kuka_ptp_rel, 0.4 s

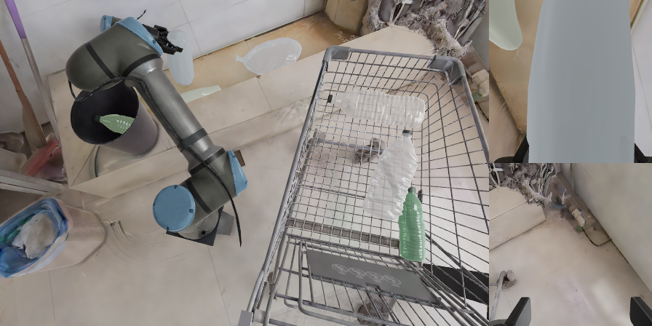R joints -72 -54 -110 -79 83 14, 373 -529 845, 48 0 -88, 3 -100 1, 88. L joints -41 -157 -64 -65 47 -75, 719 814 277, 38 -58 -72, 79 61 -9, 78. Camera -16 198 1360, 23 17 -96, 24 -96 -11

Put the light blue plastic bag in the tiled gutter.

L: PTP_REL {A1 -7.25, A2 0.27, A3 -2.66, A4 15.54, A5 11.17, A6 -17.55}
L: GRIP(42.6)
